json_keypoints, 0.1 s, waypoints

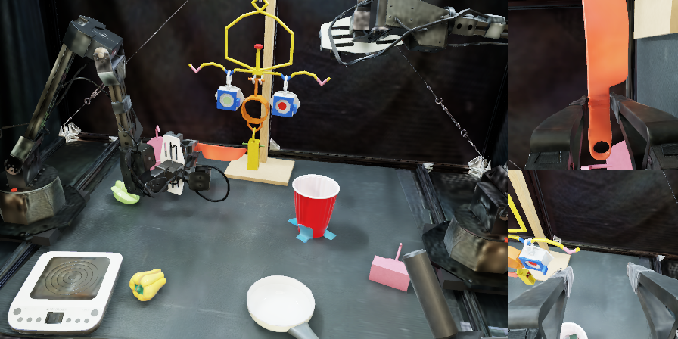R 145 -182 385, 89 9 -45, 14 -99 8, 53. L 245 164 93, 93 -36 -1, -1 0 -100, 21. Camera -808 -98 618, 88 9 -47, 12 -99 4
{"right": {"points": [38.7, -192.5, 438.7, 140.1, -145.5, 381.6, 150.5, -217.9, 387.7]}, "left": {"points": [133.0, 206.8, 93.7, 244.8, 163.8, 72.3, 245.1, 163.7, 113.0]}}

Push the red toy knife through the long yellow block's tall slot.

{"right": {"points": [38.3, -191.8, 438.5, 140.0, -144.9, 382.0, 150.2, -217.1, 387.5]}, "left": {"points": [133.4, 202.6, 90.4, 245.5, 159.7, 80.6, 245.5, 159.8, 100.6]}}
